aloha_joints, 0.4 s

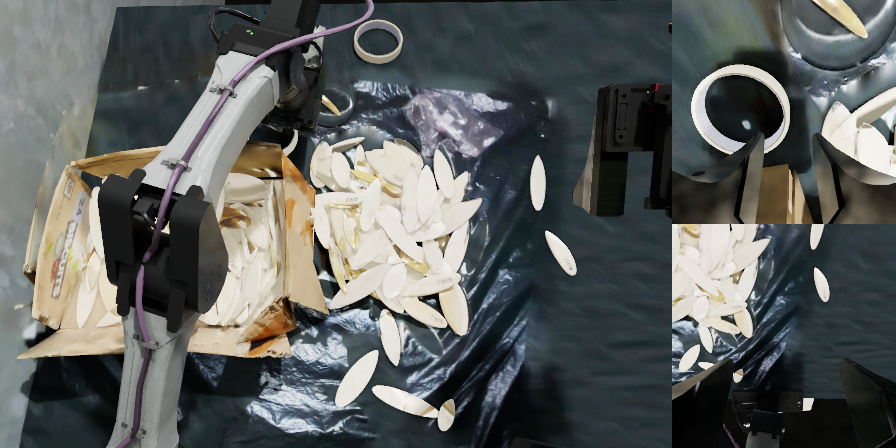R joints -12 85 111 -87 -6 -10, 277 -275 315, 50 0 -87, 0 -100 0, 87. L joints -19 143 132 -55 -4 -4, 524 65 55, 41 -7 -91, -23 -97 -3, 40. Camera 98 2 699, 36 -1 -93, -2 -100 0
[-0.324, 2.495, 2.310, -0.967, -0.064, -0.068, 0.46, -0.201, 1.486, 1.944, -1.512, -0.097, -0.174, 1.00]

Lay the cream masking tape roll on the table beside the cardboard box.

[-0.307, 2.503, 2.311, -0.926, -0.035, -0.043, 0.46, -0.201, 1.486, 1.944, -1.512, -0.097, -0.174, 1.00]
